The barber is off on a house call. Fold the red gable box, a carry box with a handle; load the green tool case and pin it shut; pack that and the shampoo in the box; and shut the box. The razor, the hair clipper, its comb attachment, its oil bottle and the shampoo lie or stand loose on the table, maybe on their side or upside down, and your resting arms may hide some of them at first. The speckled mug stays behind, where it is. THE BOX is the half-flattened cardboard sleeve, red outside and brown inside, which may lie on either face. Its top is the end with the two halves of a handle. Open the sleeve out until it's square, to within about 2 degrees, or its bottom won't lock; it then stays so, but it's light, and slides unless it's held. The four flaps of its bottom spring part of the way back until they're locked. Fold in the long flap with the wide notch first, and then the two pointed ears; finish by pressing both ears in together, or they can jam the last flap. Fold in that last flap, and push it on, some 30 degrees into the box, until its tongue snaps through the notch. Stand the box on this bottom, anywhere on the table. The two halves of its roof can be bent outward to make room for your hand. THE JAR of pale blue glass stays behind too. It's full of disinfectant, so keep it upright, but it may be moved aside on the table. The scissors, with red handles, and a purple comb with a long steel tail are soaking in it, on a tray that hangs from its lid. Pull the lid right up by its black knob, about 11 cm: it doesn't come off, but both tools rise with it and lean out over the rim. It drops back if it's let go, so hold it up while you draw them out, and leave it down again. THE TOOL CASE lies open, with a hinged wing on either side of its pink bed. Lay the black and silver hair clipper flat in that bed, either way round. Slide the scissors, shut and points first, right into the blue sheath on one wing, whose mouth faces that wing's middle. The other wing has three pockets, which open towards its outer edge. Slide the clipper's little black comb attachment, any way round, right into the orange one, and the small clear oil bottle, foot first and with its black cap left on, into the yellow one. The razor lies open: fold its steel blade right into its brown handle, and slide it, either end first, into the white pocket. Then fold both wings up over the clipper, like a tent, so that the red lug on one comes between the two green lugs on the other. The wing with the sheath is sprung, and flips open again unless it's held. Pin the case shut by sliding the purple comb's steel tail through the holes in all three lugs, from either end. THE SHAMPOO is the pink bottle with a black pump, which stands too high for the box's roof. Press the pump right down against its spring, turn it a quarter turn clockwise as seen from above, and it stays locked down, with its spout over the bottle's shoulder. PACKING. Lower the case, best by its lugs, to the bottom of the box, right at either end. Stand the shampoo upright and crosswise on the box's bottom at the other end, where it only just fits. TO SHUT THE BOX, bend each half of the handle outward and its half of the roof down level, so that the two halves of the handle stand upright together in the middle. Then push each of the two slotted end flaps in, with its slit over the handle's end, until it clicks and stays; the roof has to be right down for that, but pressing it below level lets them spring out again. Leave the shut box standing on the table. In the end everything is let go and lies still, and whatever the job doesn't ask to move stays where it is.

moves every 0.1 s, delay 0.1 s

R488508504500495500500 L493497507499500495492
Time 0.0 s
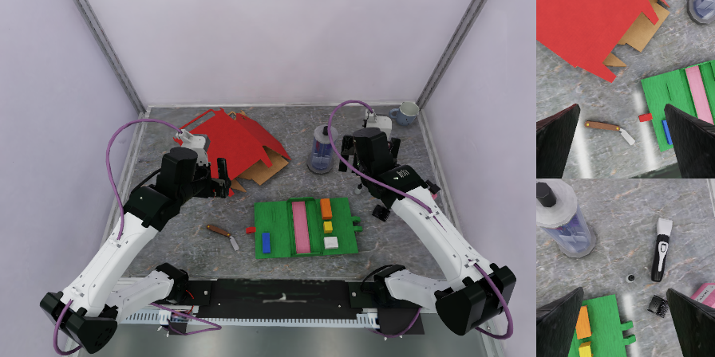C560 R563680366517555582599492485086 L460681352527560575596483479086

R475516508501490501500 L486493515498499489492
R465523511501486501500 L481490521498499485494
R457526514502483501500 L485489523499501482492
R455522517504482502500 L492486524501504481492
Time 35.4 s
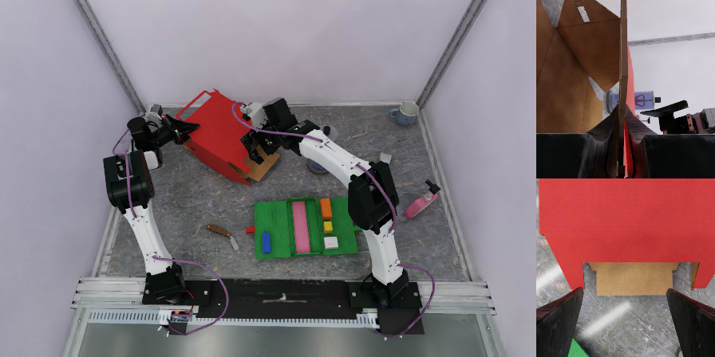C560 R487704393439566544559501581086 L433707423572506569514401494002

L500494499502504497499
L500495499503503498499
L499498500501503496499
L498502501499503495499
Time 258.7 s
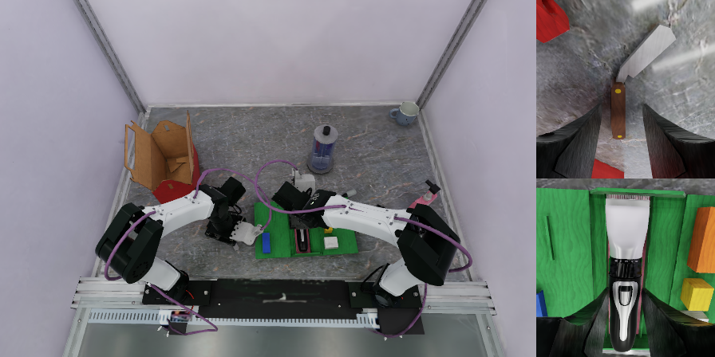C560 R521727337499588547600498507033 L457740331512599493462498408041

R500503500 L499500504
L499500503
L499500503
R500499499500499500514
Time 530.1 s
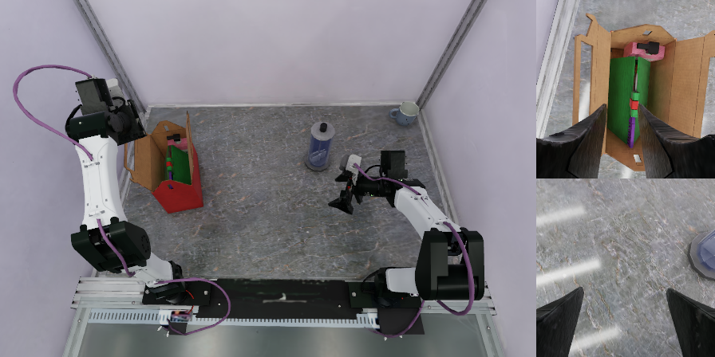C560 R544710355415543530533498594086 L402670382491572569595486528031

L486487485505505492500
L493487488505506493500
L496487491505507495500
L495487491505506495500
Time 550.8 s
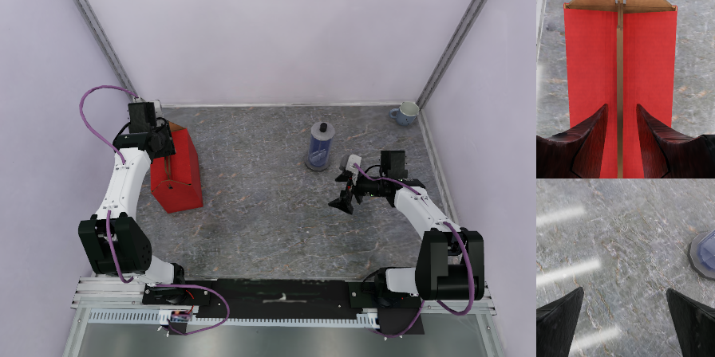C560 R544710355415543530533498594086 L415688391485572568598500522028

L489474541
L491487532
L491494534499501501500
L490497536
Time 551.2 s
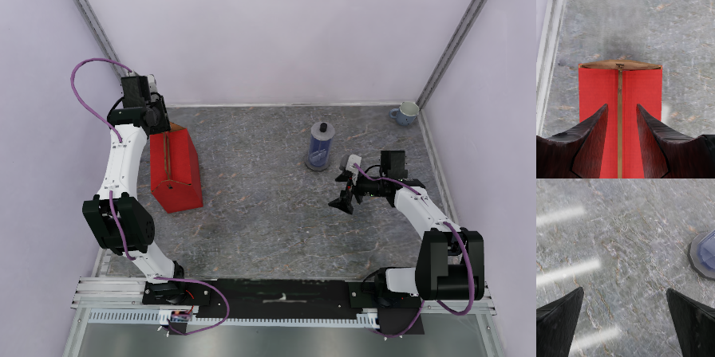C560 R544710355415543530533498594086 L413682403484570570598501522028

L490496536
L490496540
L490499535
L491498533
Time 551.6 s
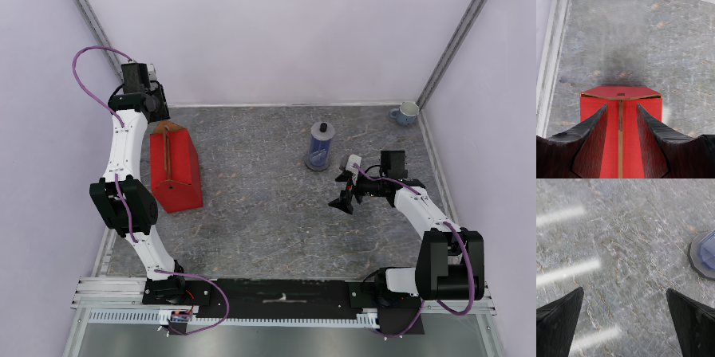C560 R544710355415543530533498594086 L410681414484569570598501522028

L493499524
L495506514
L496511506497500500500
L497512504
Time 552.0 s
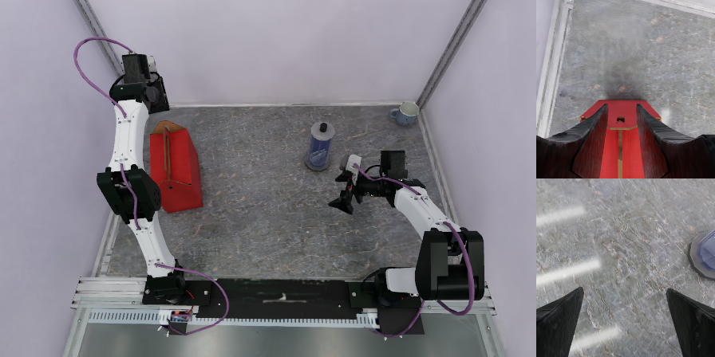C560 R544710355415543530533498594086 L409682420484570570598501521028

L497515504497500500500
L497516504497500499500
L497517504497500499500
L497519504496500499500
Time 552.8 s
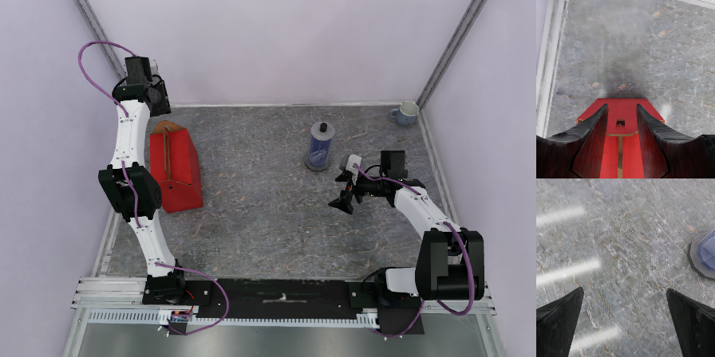C560 R544710355415543530533498594086 L409687420485573567598501521028

L497506505
L497506505
L497506505
L497505505
L497505504
L498502503
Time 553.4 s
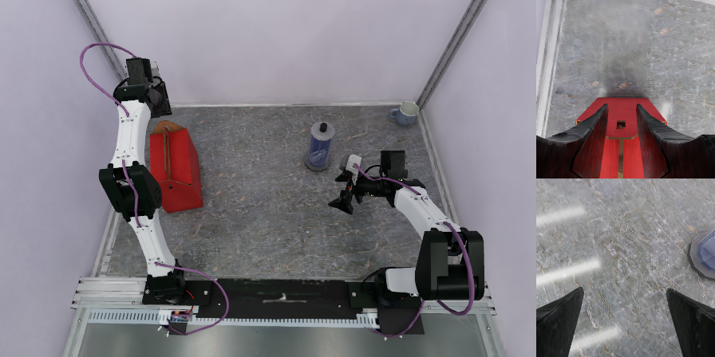C560 R544710355415543530533498594086 L409689421485574566598501521028

L499499502
L500497501
L500498501
L501498500
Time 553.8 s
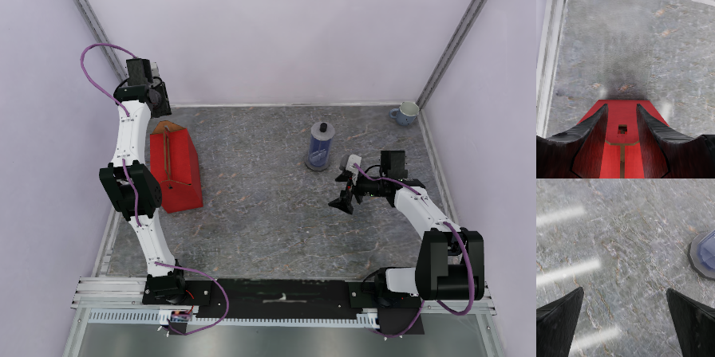C560 R544710355415543530533498594086 L408689421484573567598501521028

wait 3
L501500492499500499500
L502501484
L503502478498501499500
L504495474
L503484477503500500500
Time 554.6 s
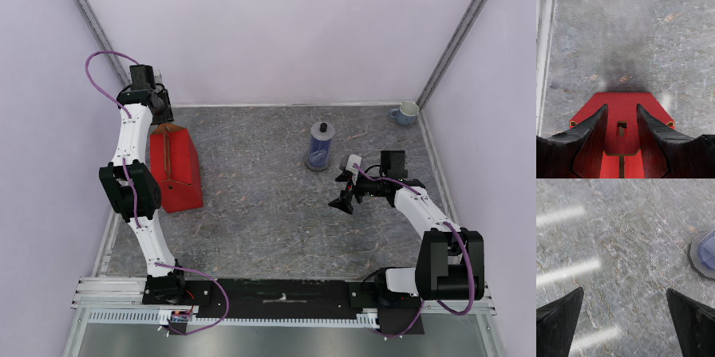C560 R544710355415543530533498594086 L409696417486577562598501521028

L503482480504500501500
L503485482504500500500
L503490482503500500500
L503491486
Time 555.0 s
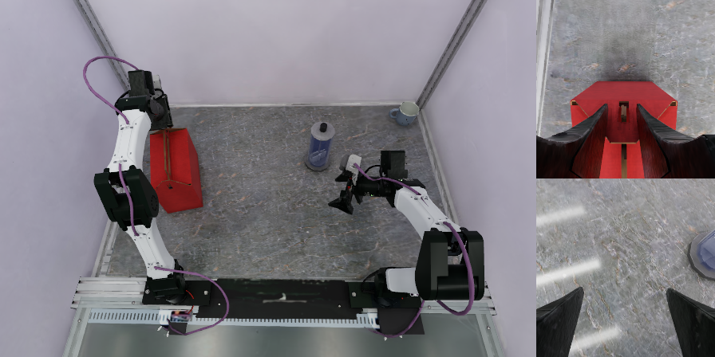C560 R544710355415543530533498594086 L410695411486577563598501521028

L502489491
L502490491
L502492492
L501478493503500500500
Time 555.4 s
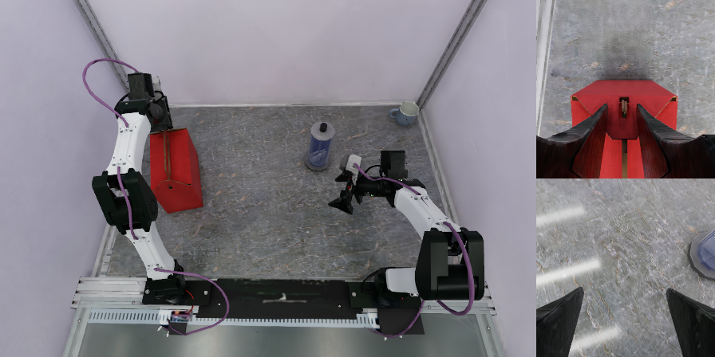C560 R544710355415543530533498594086 L410694411486576564598501521028

L501463494505500501500
L504458481507500501500
L507454469509500502500
L506463470508500502500
L508472465507500502500
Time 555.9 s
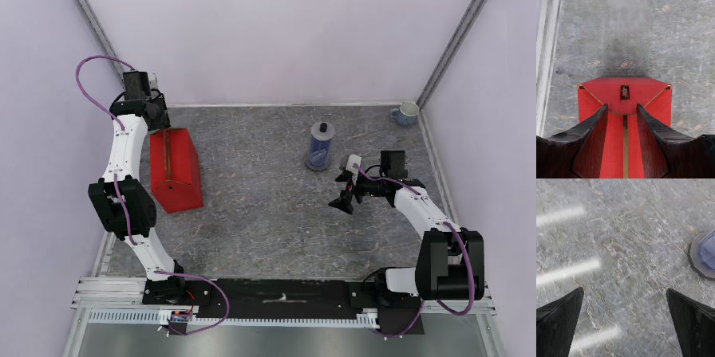C560 R544710355415543530533498594086 L411685404485572568598501521028

L508483467507500501500
L510496460505500501500
L508495471505500501500
L509485474508500502500
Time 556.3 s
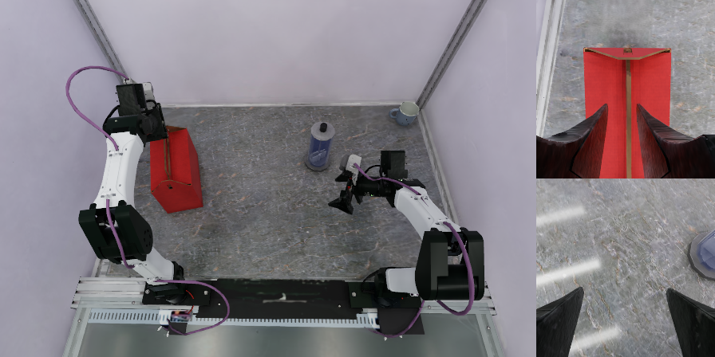C560 R544710355415543530533498594086 L412684391485570569598500520028

L509482474510499502500
L511488464509499502500
L508490473507499502500
L507487474508498502500
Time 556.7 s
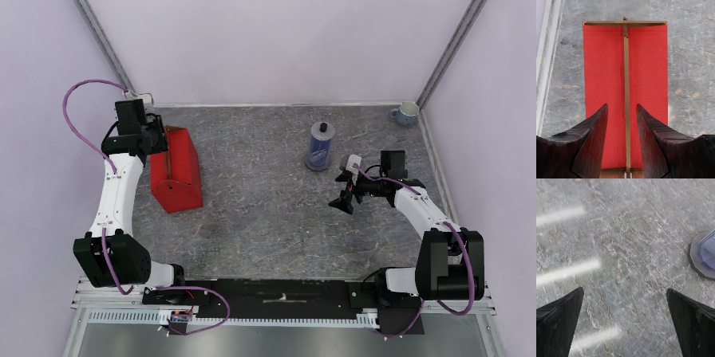C560 R544710355415543530533498594086 L415681380485565574598501519028

L507489473508498502500
L510496464507498501500
L511495457507498501500
L510492457508498501500
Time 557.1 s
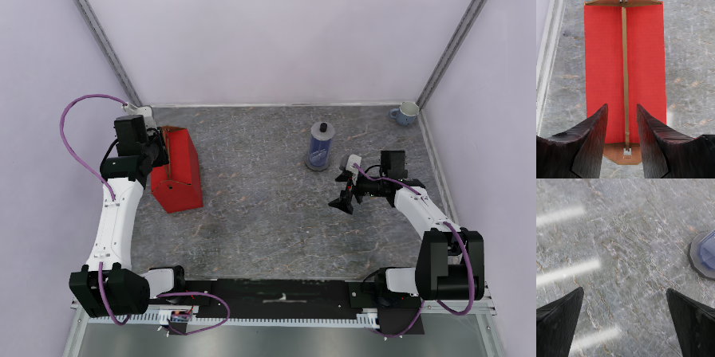C560 R544710355415543530533498594086 L418679370484560578598501519028

L509496457507497501500
L508505459505497501500
L506512461502497500500
L504514469500497500500
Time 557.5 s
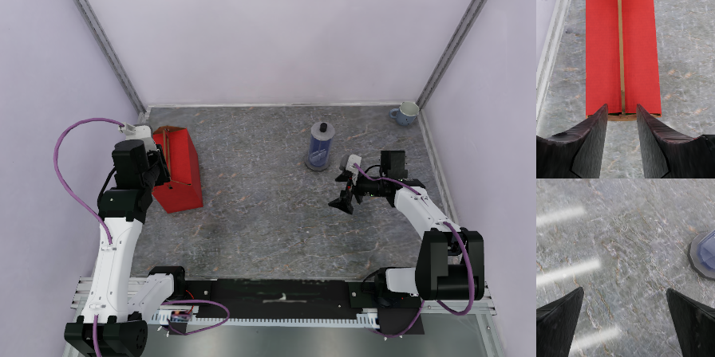C560 R544710355415543530533498594086 L421676357485551585598501518028

L501519481499496500500
L500523491498497500500
L499525496498497500500
L498517501499497500500
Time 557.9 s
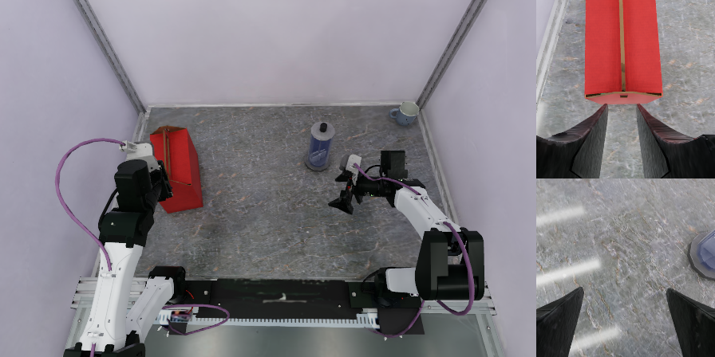C560 R544710355415543530533498594086 L422682351484552584598501518028

L499508504502497500500
L499503505503498500500
L500505505503498500500
L500507504502498499500
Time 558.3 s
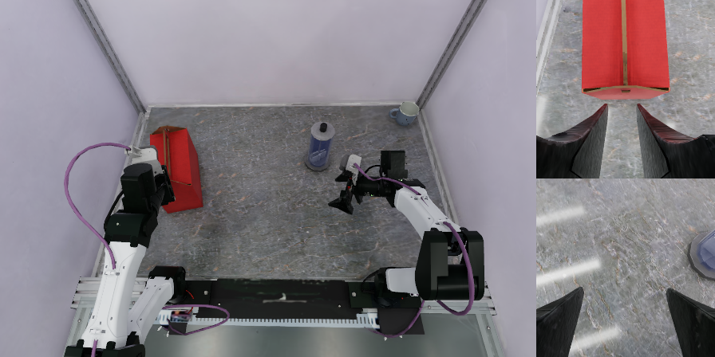C560 R544710355415543530533498594086 L422686351483553583598502519028

L500506504503498499500
L500506504503498499500
L500504505503498500500
L500500505502498500500
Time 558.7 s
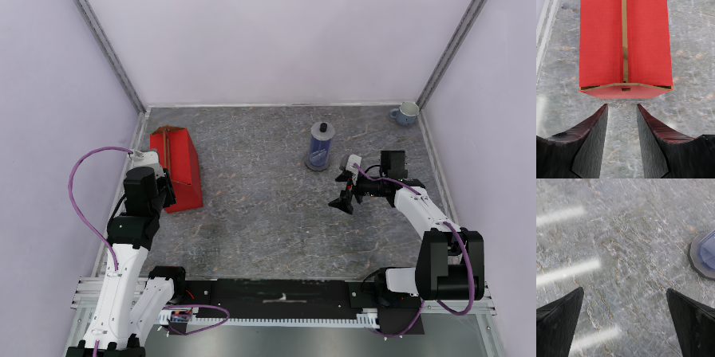C560 R544710355415543530533498594086 L422689350483553583598502519028

L500498505502498500500
L500496504502498499500
L500496504503498499500
L500496504502498499500
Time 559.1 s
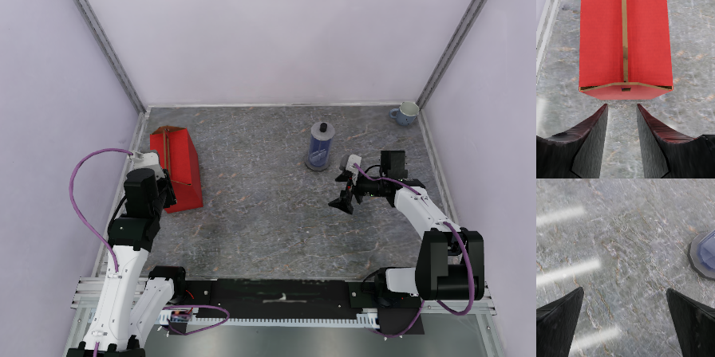C560 R544710355415543530533498594086 L422689350483551584598501519028

L500497504
L500498503
L499499502
hold
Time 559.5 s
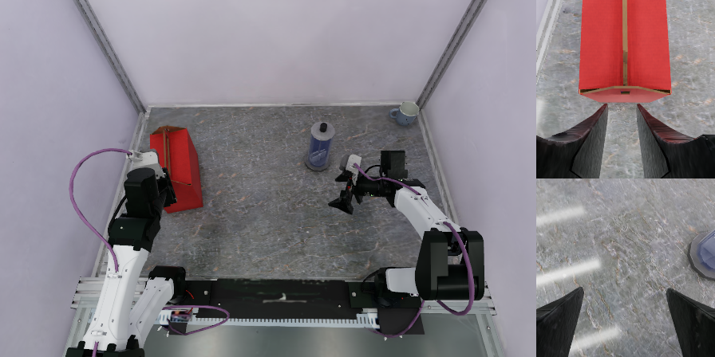C560 R544710355415543530533498594086 L422688351482550585598500521028

hold
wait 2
L499500506
L498501513
L497502518
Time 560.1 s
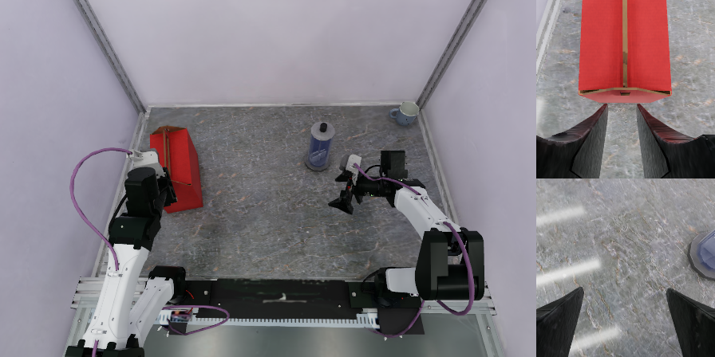C560 R544710355415543530533498594086 L422688352482551584598501521028

L497502520
L498499515
L500497513503502500500
L500497511503502500500
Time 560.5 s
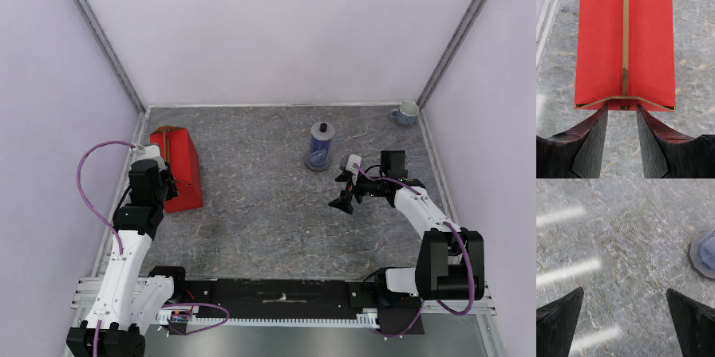C560 R544710355415543530533498594086 L421692357480553582597501523028

L499497511503502501500
L499500511
L499501510
L499502510
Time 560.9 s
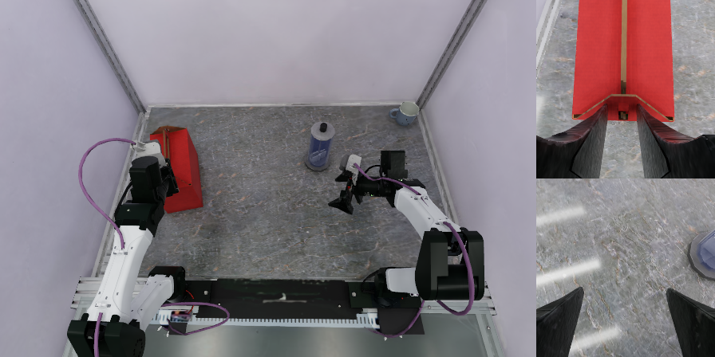C560 R544710355415543530533498594086 L421691360480552583597501523028

L499501508
L499501505
L499501504
L499500503
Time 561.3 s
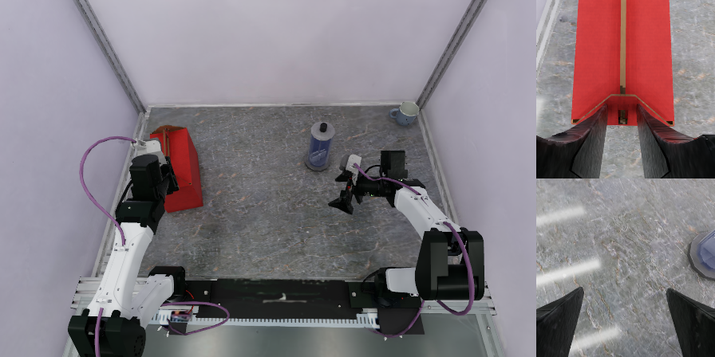C560 R544710355415543530533498594086 L420691362481551584597500522028

L499501502
L499502502
L499501502
L499501501
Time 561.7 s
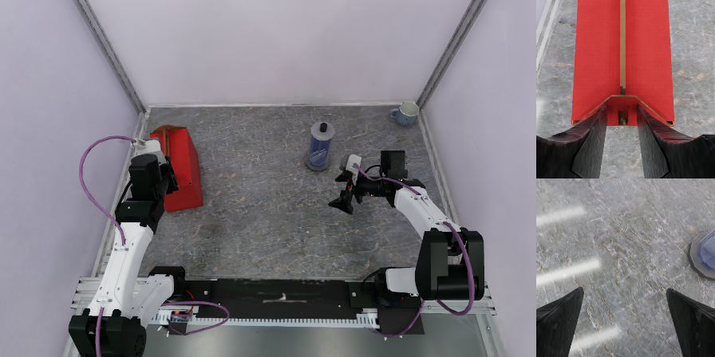C560 R544710355415543530533498594086 L420691362481551584598500521028

L500502500
L500503499
L500503499
L500503499
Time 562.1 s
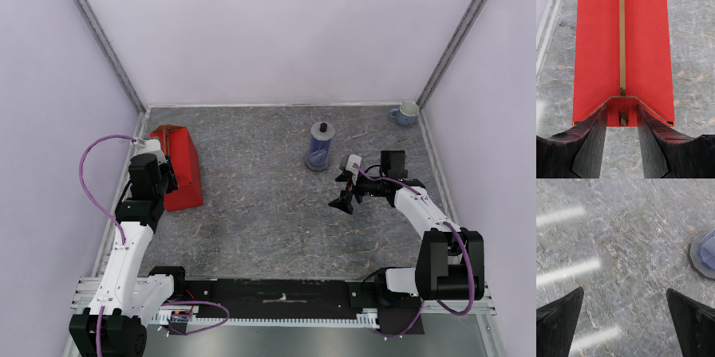C560 R544710355415543530533498594086 L420691363482550585598501521028

L500503499
L500503499
L500503499
L500503498
L501496492
L503489486
L504479482
L504469479
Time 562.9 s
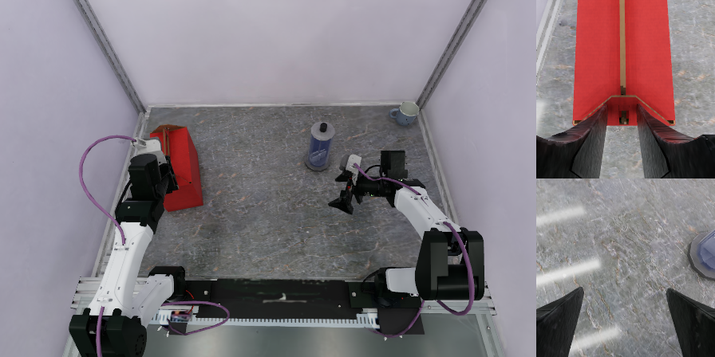C560 R544710355415543530533498594086 L420691361481551584598501521028

L503449484502499500518
L502436490503499500518
L501430492503499499527
L501432493502499500515
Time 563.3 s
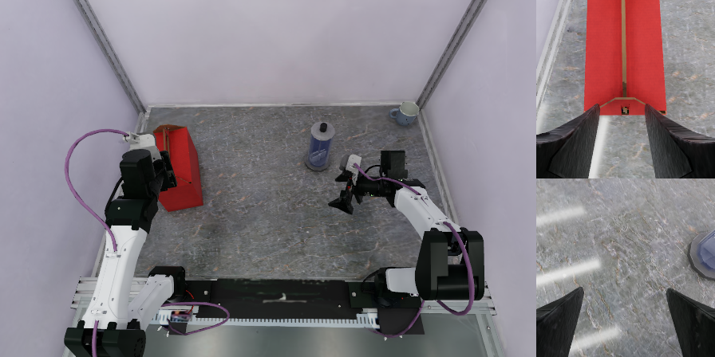C560 R544710355415543530533498594086 L421674360481547586598501521049

L501456491500499500511
L501479489
L502498488496500499500
L502499488497500499500
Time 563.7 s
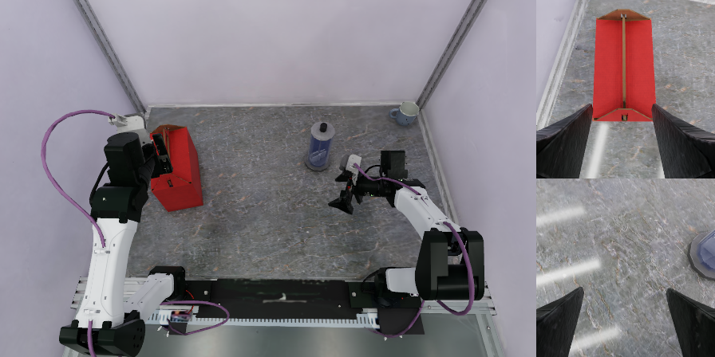C560 R544710355415543530533498594086 L420665360481547586598501521060

L502495490
L502493492
L502492493
L502490495
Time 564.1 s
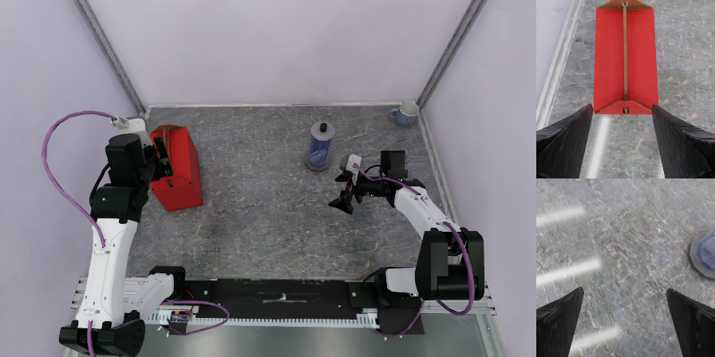C560 R544710355415543530533498594086 L421666358481549585598502521060

L501492497
L500495499
hold
L499501502
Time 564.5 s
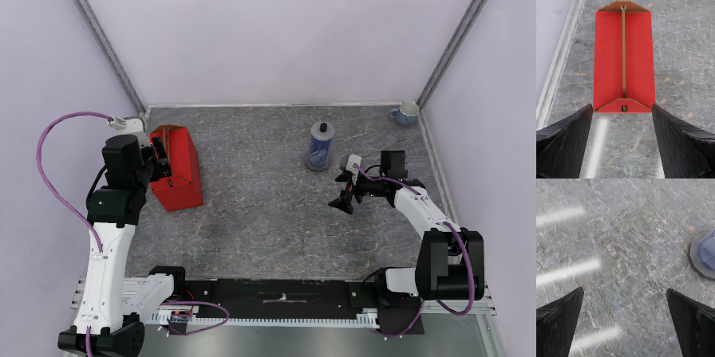C560 R544710355415543530533498594086 L421664357481548586598500521060

L499501502
L499501502
L500501502
hold
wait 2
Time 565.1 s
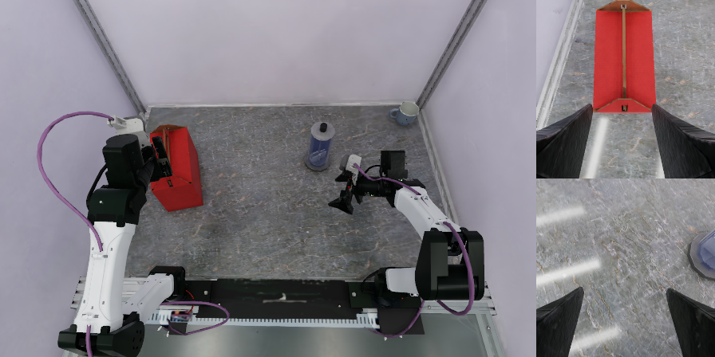C560 R544710355415543530533498594086 L421664357481548586598501521060

hold
hold
hold
hold
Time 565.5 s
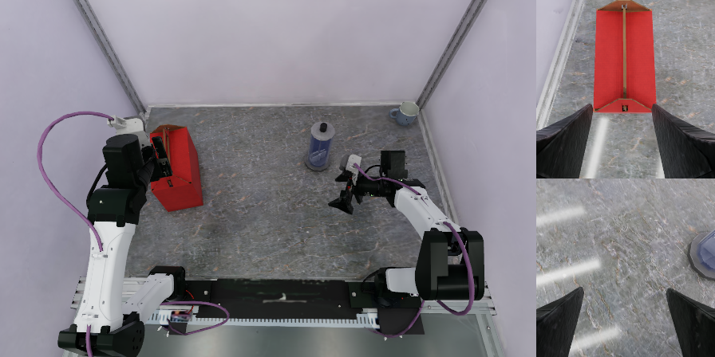C560 R544710355415543530533498594086 L421664357481548586598501521060

hold
hold
hold
hold
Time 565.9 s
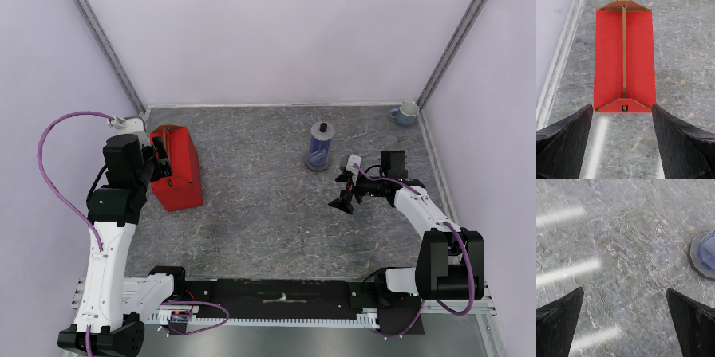C560 R544710355415543530533498594086 L421664357481548586598501521060

hold
hold
hold
hold
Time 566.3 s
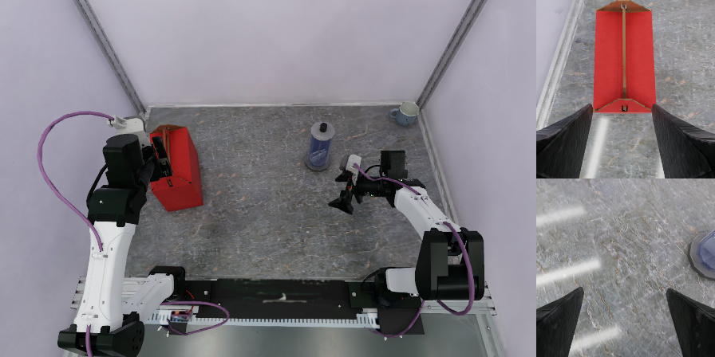C560 R544710355415543530533498594086 L421664358481548586598501521060

done
